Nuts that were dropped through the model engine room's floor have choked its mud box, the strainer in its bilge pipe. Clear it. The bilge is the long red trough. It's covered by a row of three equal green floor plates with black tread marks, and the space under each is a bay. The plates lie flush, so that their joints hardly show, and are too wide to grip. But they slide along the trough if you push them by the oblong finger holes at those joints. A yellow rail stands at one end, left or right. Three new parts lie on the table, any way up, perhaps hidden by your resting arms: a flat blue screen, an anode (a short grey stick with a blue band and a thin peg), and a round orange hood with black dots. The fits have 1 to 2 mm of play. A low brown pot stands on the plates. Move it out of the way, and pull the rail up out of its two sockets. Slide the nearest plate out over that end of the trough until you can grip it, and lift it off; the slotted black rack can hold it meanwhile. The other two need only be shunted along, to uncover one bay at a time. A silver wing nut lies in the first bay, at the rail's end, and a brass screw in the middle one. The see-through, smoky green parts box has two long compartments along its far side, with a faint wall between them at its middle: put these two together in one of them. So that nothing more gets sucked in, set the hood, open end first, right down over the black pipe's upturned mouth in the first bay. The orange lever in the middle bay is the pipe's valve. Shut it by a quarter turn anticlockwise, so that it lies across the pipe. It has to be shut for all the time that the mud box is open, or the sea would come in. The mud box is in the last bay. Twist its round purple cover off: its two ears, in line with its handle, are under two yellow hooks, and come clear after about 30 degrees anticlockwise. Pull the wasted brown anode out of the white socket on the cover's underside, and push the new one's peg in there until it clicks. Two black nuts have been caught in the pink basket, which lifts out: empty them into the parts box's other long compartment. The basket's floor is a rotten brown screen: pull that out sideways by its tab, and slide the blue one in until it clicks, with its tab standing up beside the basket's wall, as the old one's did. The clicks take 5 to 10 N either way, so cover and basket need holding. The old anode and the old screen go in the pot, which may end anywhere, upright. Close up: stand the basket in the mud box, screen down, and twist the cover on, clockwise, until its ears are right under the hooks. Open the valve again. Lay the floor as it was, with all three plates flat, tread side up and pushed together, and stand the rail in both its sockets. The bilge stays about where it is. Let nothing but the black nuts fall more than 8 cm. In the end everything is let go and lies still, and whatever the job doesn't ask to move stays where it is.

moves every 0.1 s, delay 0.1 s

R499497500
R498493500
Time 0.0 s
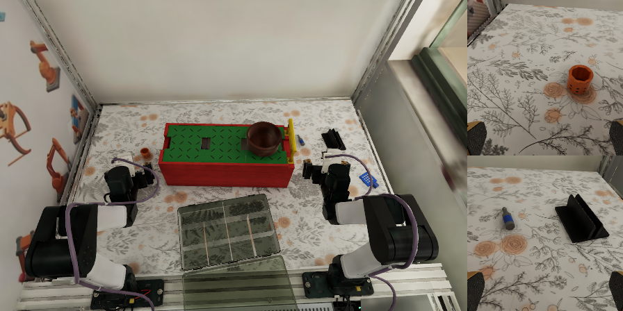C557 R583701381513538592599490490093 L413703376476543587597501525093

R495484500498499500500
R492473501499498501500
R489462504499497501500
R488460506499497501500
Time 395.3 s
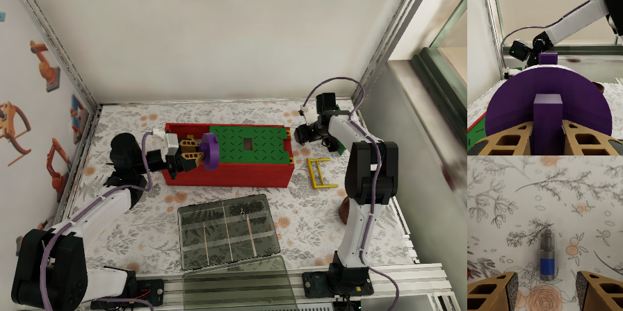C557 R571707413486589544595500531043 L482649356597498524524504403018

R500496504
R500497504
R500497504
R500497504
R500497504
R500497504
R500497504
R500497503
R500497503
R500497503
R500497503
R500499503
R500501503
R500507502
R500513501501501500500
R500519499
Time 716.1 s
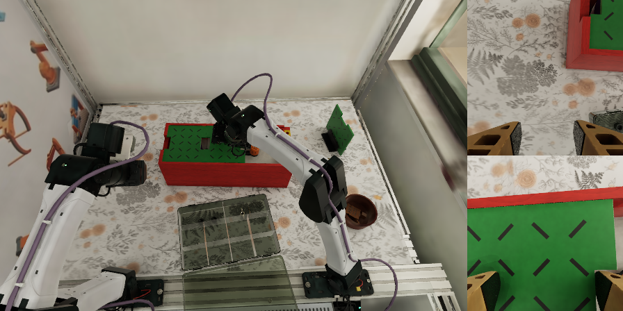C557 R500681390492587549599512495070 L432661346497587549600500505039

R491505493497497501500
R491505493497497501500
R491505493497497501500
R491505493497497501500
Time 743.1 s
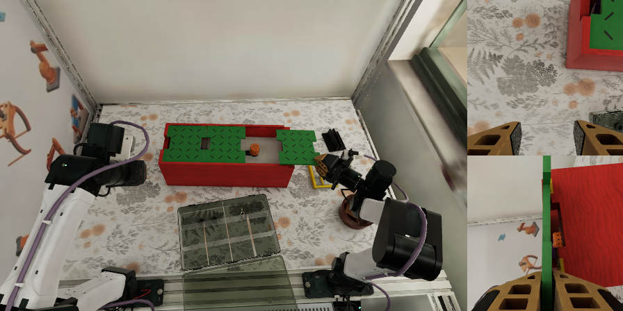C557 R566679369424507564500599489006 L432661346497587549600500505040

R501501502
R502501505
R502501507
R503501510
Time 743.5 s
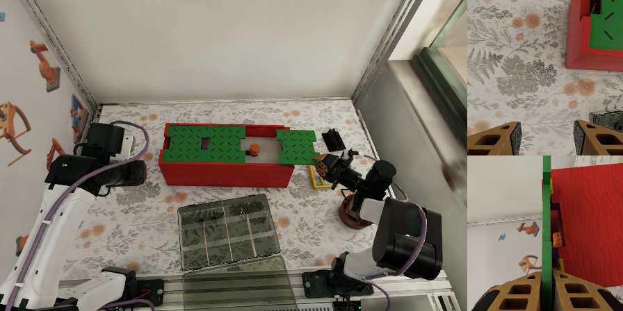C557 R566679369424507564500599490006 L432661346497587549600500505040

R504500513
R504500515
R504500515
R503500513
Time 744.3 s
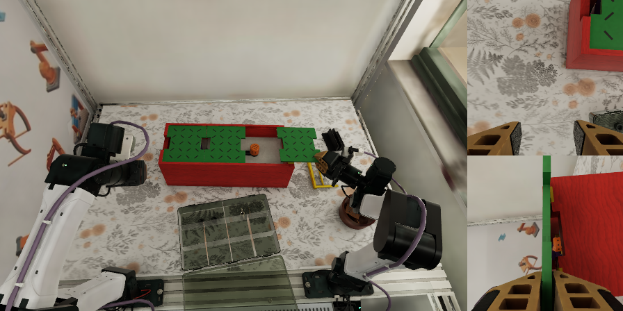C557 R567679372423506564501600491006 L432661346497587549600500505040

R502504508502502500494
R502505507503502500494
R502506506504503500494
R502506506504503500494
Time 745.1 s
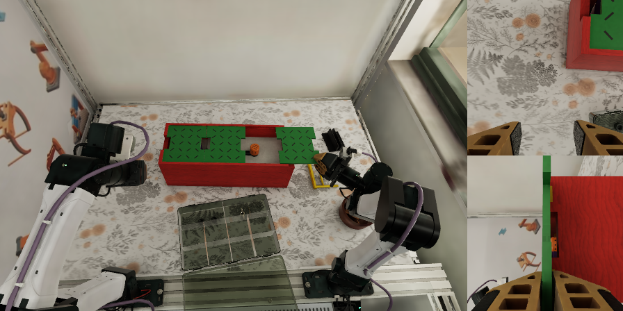C557 R566682372422501563501600500006 L432661346497587549600500505040

R503502506500504501494
R501501505499504500494
R499501505499503500494
R493500504499503500494
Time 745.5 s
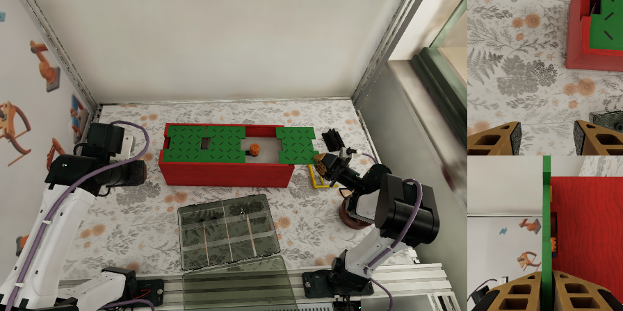C557 R566682372422501563501600500006 L432661346497587549600500505040

R487500504
R481500503499502499494
R480499503
R485499503
R487500503
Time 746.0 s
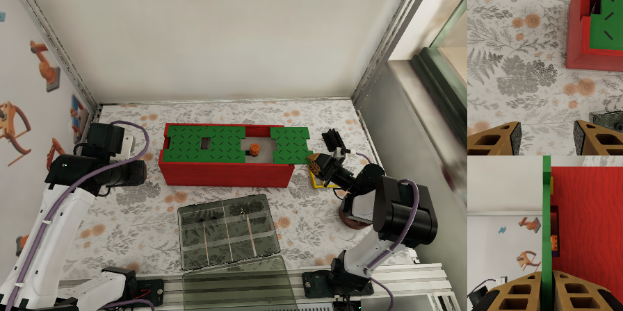C557 R560682372422501562501600500006 L432661346497587549600500505040

R488500503
R487500503
R487500503
R489500503
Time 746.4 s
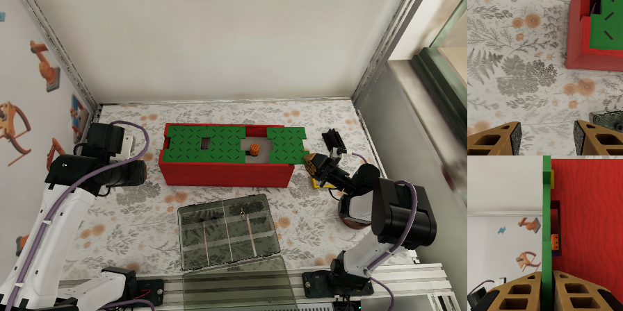C557 R558682372422501563501600500006 L432661346497587549600500505040

R489500503
R489500502
R491500502
R494500502
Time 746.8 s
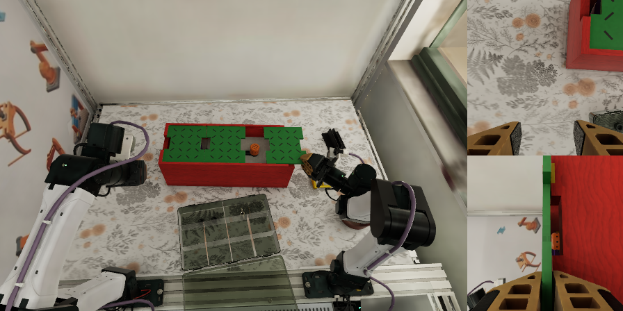C557 R555682372422501563501600500006 L432661346497587549600500505040

R496500502
R496500502
R496500502
R496500502
R496500502
R496500502
R498500502
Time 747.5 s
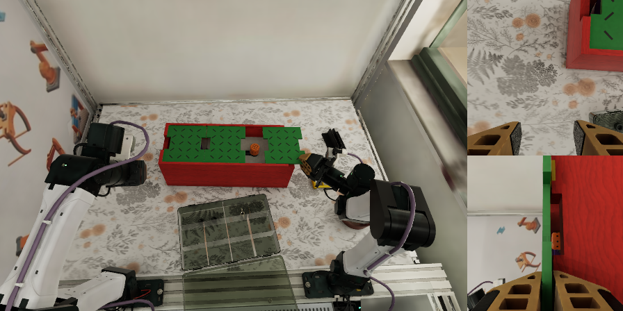C557 R554682372422501563501600500006 L432661346497587549600500505040

R500501502
R501501502
R502501502
R502501502
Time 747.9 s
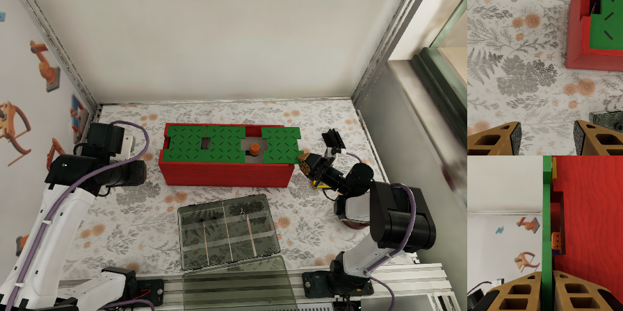C557 R554682372422502563502600500006 L432661346497587549600500505040

R502501502
R502501502
R501501502
R501501502
R502501502
R502501502
R501501502499501500540
R502501502499501500540
R501500502500501500531
R501499501501500500506
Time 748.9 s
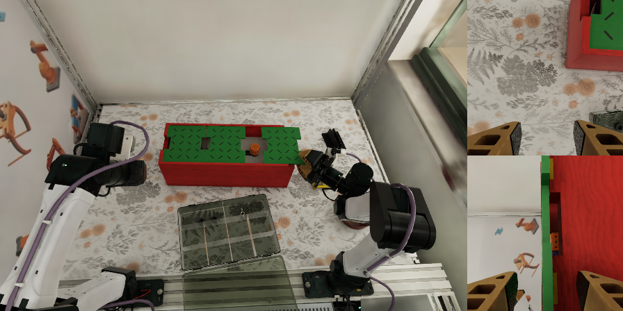C557 R554682372423503564502600499047 L432661346497587549600500505040

hold
hold
hold
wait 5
R504499498
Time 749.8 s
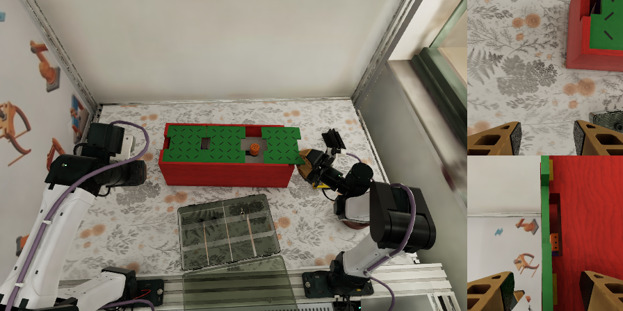C557 R554682373423502564502600499049 L432661346497587549600500505040

R507500495
R513500489
R517500483
R517497479498499500520
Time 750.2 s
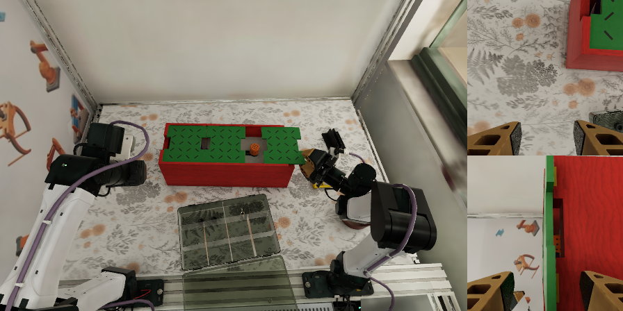C557 R557682372424502565503600500049 L432661346497587549600500505040

R513492478499499499520
R505486483498499497510
R500489489495500497500
R496492495492501498500
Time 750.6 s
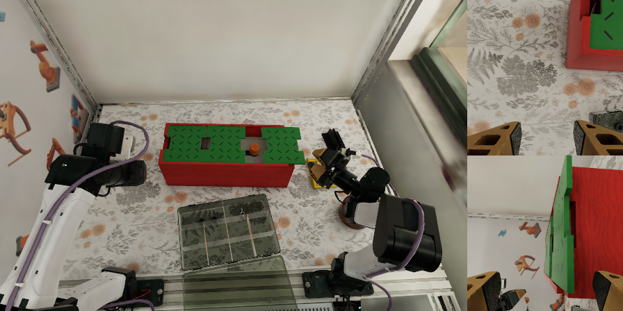C557 R562675368426501567506600505069 L432661346497587549600500505040

R497493501491502498500
R497491505491503497500
R497489507492505497500
R496491507491506495500
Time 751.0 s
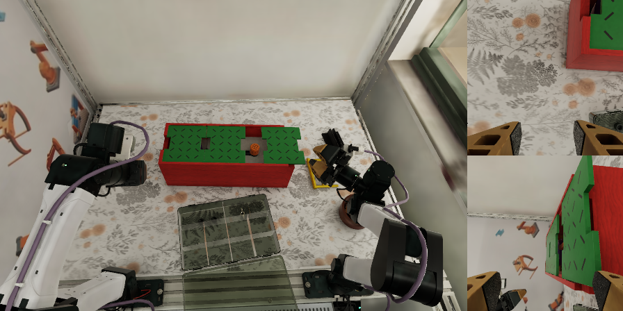C557 R561669368426505567510599504069 L432661346497587549600500505040

R497495508491507493500
R496499509490507491500
R497503509490507489500
R496506509489507487500
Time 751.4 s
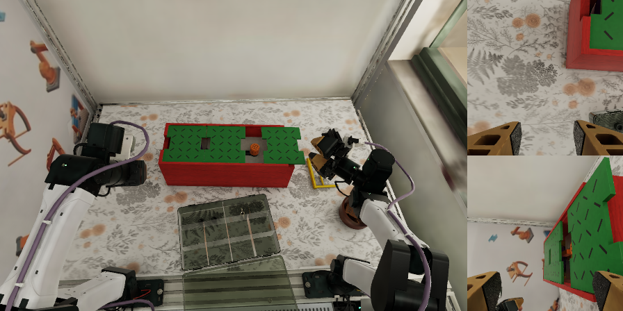C557 R559665371430513570518598500069 L432661346497587549600500505040

R496506509489507484500
R496506509489506481500
R496507508489506478500
R497510507488505476500
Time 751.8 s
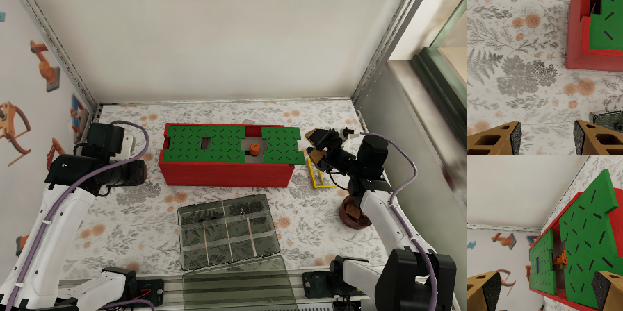C557 R557663375436525572532595495069 L432661346497587549600500505040

R497516506486504474500
R499521506485502474500
R500524505485501473500
R501523503485499472500
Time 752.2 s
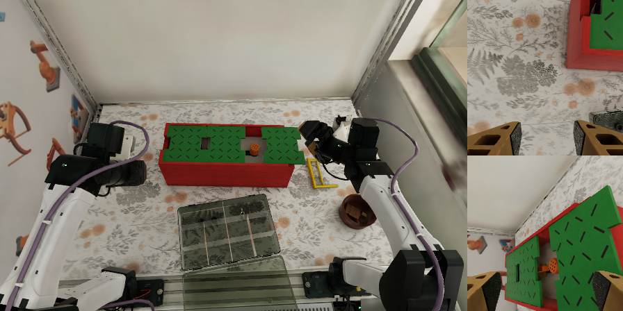C557 R554661379445543572553584490069 L432661346497587549600500505040

R500521502486498472500
R500519501486496471500
R500519499486495471500
R502519498486494472500
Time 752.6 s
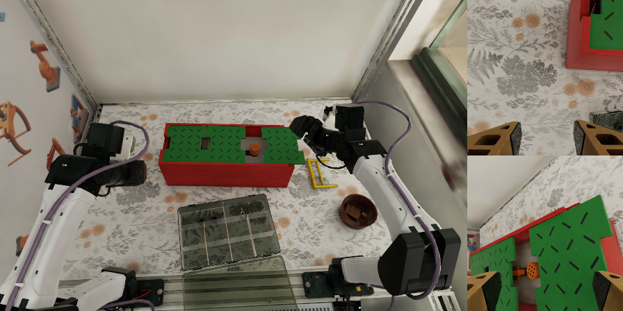C557 R551663383456561566573567487069 L432661346497587549600500505040

R503519496487494472500
R503519495487492472500
R502519495487491472500
R503519495487491473500
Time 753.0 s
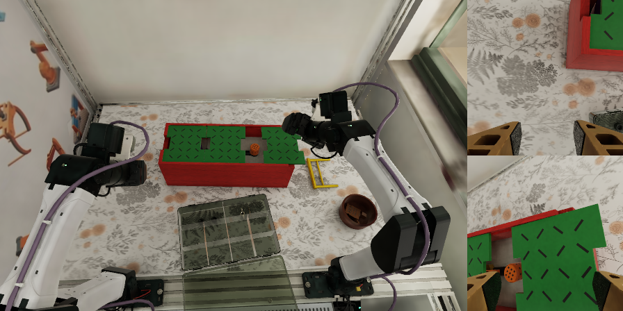C557 R550665386468574559588546490069 L432661346497587549600500505040

R504520494487491474500
R506518491488494480500
R507517490490496484500
R507517489491497487500
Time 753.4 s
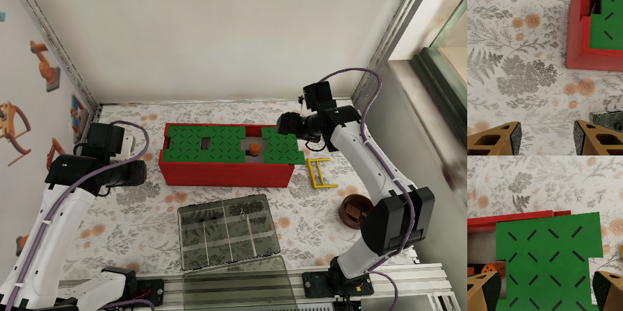C557 R548668388479583552596527496069 L432661346497587549600500505040

R505516491492497488500
R504516492493498491500
R504516492494498493500
R504513491494499494500
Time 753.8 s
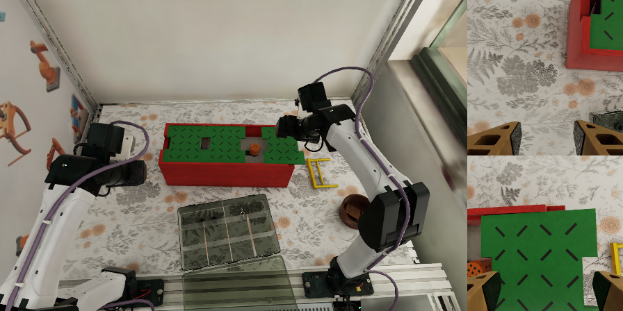C557 R549671388484585550598519498069 L432661346497587549600500505040

R504512491494500495500
R503512491494500496500
R503512491494500496500
R502512491494500496500
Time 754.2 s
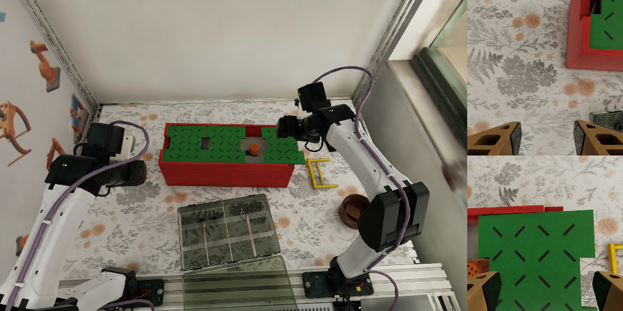C557 R549671388485585550598518499069 L432661346497587549600500505040

R502512491494500497500
R502512491494500497500
R502512491494500497500
R502512491494500497500
R503512491494500497500
R503512491494500497500
R503512491494500497500
R502512491494500497500
R502512491494500497500
R502511492495500497500
R502509493496500498500
R502508493496500498500
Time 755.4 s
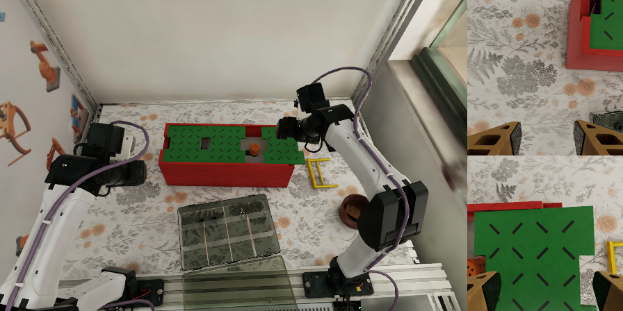C557 R549672388486586548599516499069 L432661346497587549600500505040

R502508493496500498500
R502508493496500498500
R502508493496500498500
R502508493496500498500
R502508493496500498500
R502507494496500498500
R501506496
R500504498
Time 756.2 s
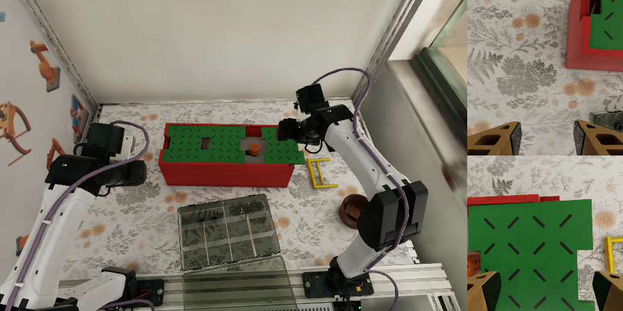C557 R550673386488588546599515498069 L432661346497587549600500505040

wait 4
R500501500
R500503501
R499507501
R499511502500499501500
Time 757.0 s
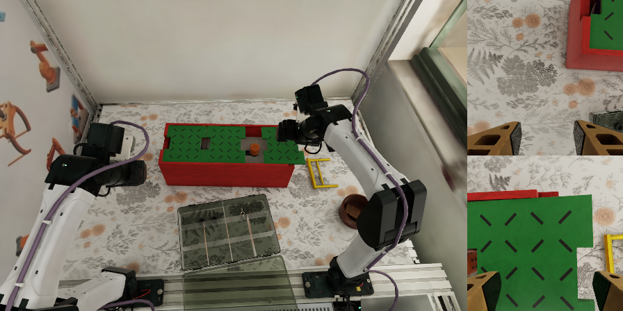C557 R550674386488589545599514498069 L432661346497587549600500505040

R498514503
R497511506503499501500
R496508509505499502500
R496503511506499502500
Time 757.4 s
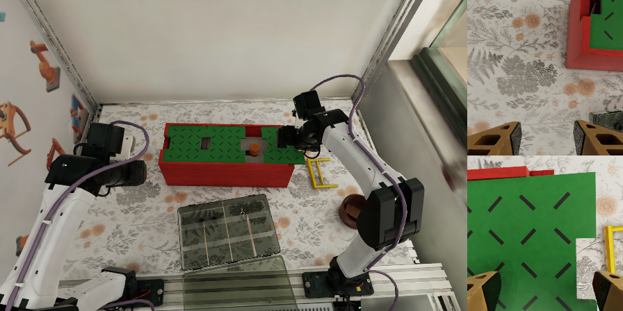C557 R550680383490591541599512498069 L432661346497587549600500505040

R496501511506499502500
R496501511506499502500
R496503509505499502500
R497504507504500502500
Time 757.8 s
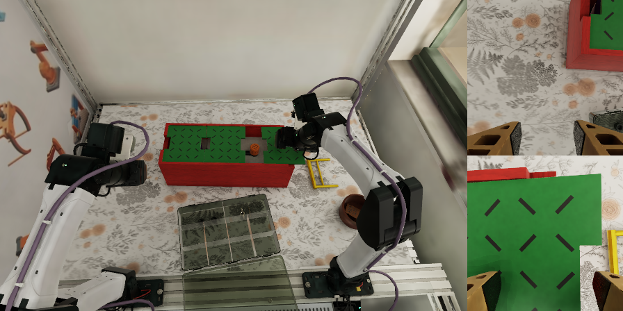C557 R550681385489590543599513499069 L432661346497587549600500505040

R498505504
R499505502
R499505500
R499505499
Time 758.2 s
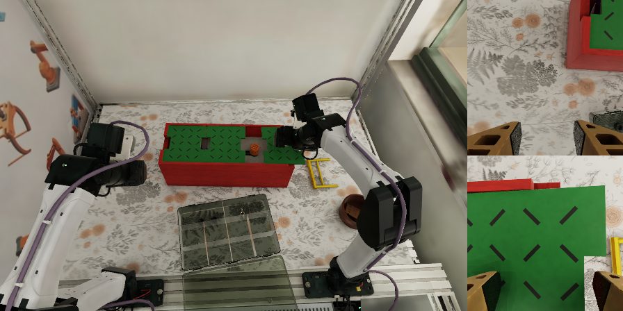C557 R549681387488588546599514499069 L432661346497587549600500505040

R500505499
R500505498
R500505498
R500505498
R500505498
R500505498
R500505498
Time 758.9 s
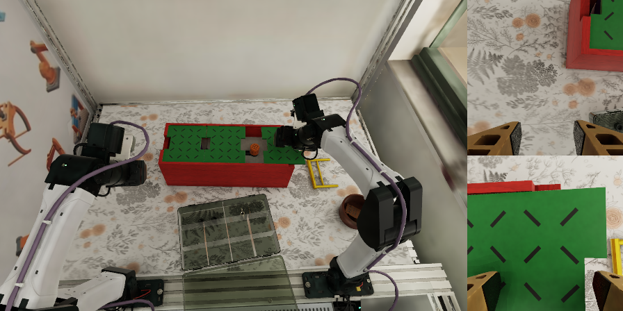C557 R549681387488588546599514499069 L432661346497587549600500505040

R500505498
R500505498
R500505498
R500505498
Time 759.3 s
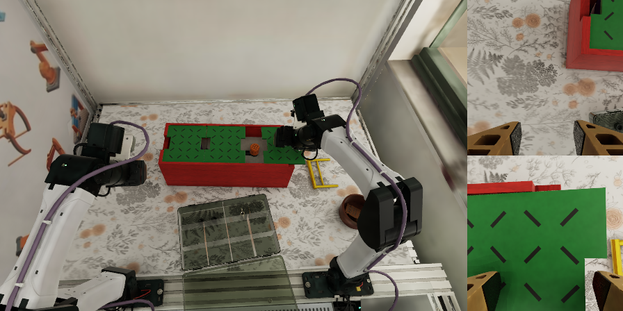C557 R549681387487587547599514499069 L432661346497587549600500505040

R500505498
R500505498
R500505497
R499505498
R497505498
R494505498
R490504498
R486505498
R483505499
R480505500497500500500
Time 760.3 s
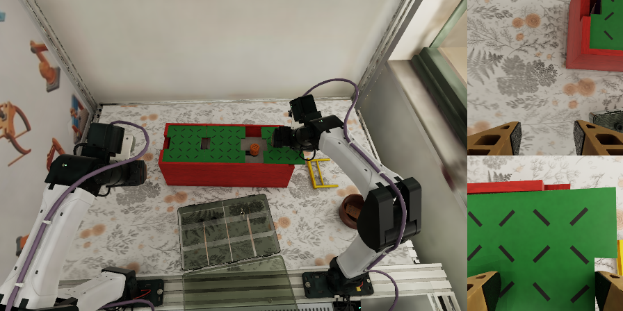C557 R547681387488587548599514500069 L432661346497587549600500505040

R476505500497500500500
R471505501497500501500
R471505500496500501500
R476505500496501501500
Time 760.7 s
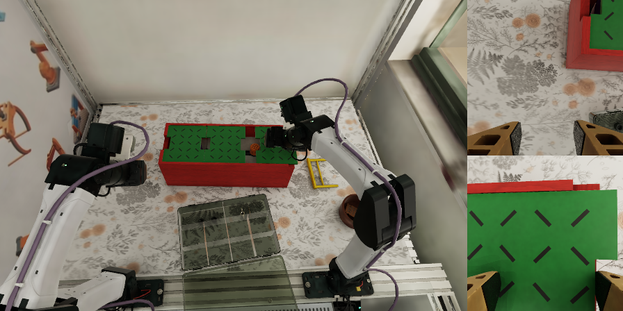C557 R541681387488587548599514501069 L432661346497587549600500505040

R479505499496501501500
R482505498496501500500
R483505498496501500500
R485505498496500500500
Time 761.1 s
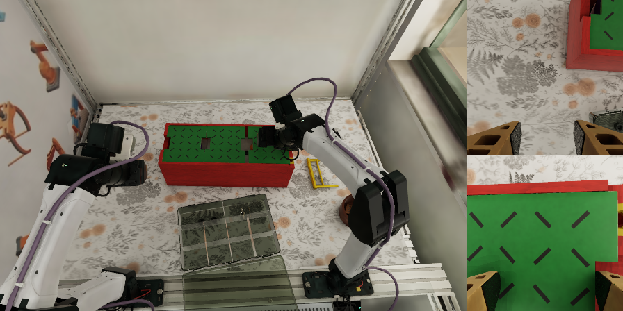C557 R535681387488587549599514500069 L432661346497587549600500505040

R486505498496500500500
R489505497496500501500
R488505497496500501500
R486505498496500501500
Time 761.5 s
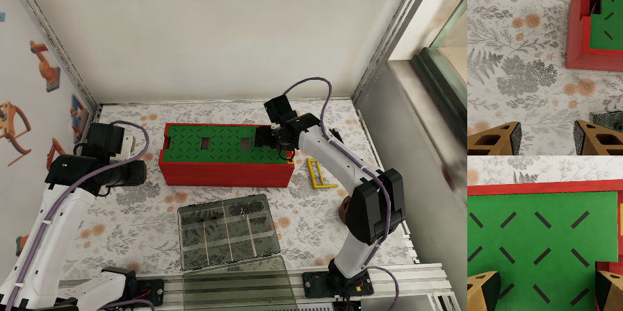C557 R533681388488587549599514500069 L432661346497587549600500505040

R486505498496500501500
R486505498496499501500
R487506498496499501500
R487506498497498502500
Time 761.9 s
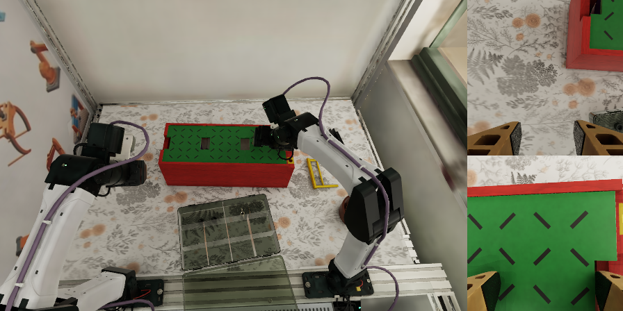C557 R533681388490587548599512498069 L432661346497587549600500505040

R487505498497498502500
R487506498497498502500
R487506498497498502500
R487506498497498502500
R487506498497498502500
R487506498497498502500
R487506498497498502500
R487506498497498502500
R487506498497498502500
R487506498497498502500
R486506498497498502500
R487506498497498502500
R487506498497498502500
R487506498497498502500
R487506498497498502500
R487506498497498502500
R490504498497498502523
R493503499497498502523
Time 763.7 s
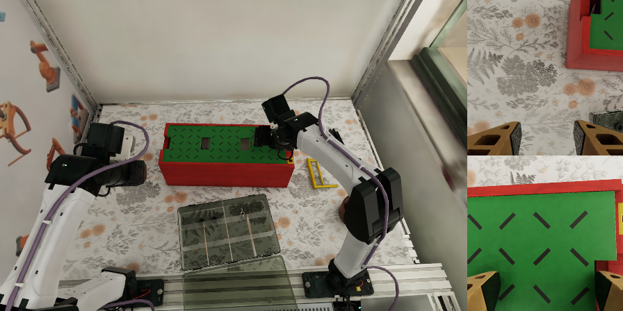C557 R533681388491587549599512498080 L432661346497587549600500505040

R498501499496498502512
R503499500497499502500
R502499500497498502500
R501499499497498502500
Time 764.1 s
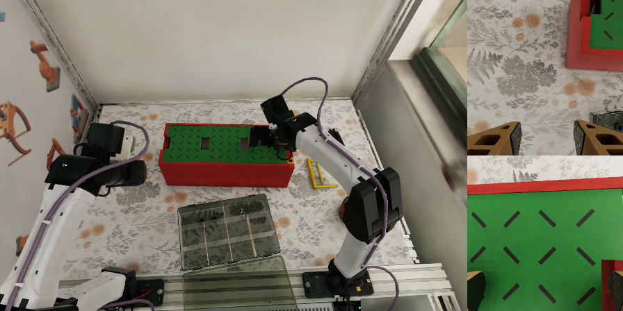C557 R532681387490587548599513499091 L432661346497587549600500505040

R501499499497498501500
R501499499497499501500
R502496500
R502492500
R503481500
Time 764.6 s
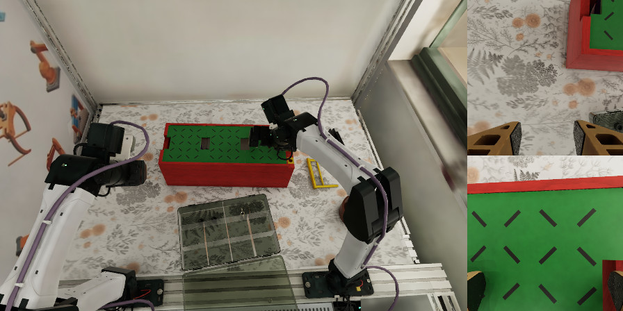C557 R532682387489587547599513499091 L432661346497587549600500505040

R504471500
R509463500500499501500
R514457501503499501500
R526464498505499500500
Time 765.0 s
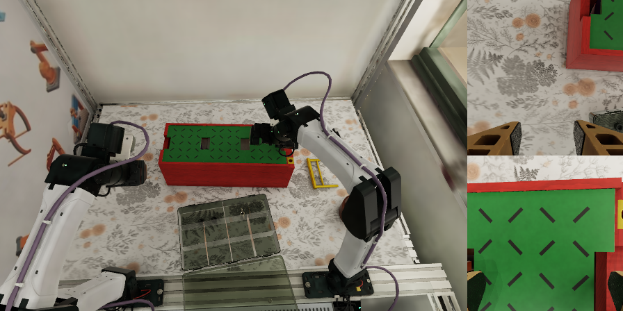C557 R533677386490589544599512499091 L432661346497587549600500505040

R536468495506498500500
R543472491509498500500
R545474489511497499500
R539477493513496499500
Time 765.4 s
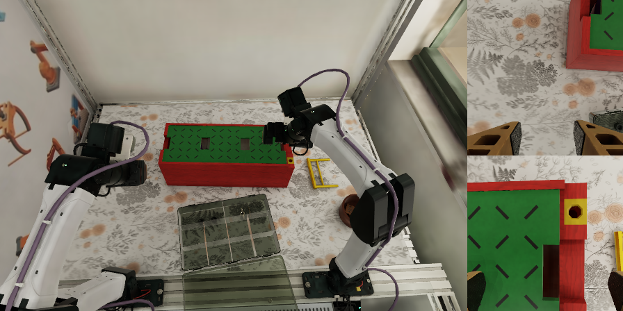C557 R548676383495590543600507498092 L432661346497587549600500505040

R534480501516495500460
R534484504517495499460
R534485505517495499460
R530489508518495499473
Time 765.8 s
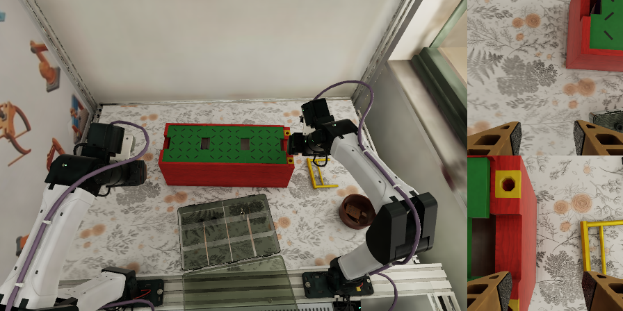C557 R559680379497589545600503500048 L432661346497587549600500505040

R527494510518495499483
R518493512517495500500
R513496515517496500500
R510499518518496500500
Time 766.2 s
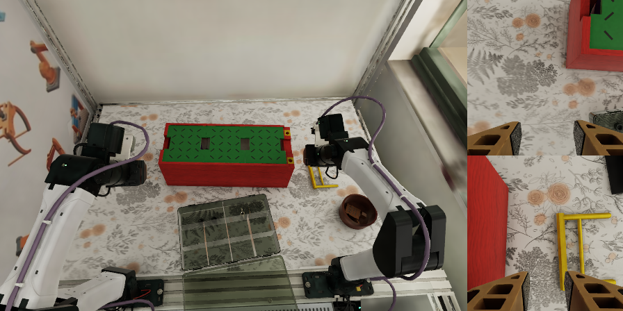C557 R569688376499588548600500502026 L432661346497587549600500505040

R509498517517497501500
R509499519517498501500
R508496522517498501500
R507496522517498501500
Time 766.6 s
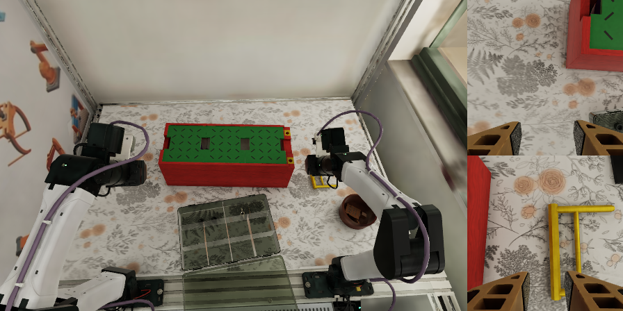C557 R573699374500587550600498503026 L432661346497587549600500505040

R505490522516498501500
R503489523515498501500
R502488522514498501500
R503490521512499501500
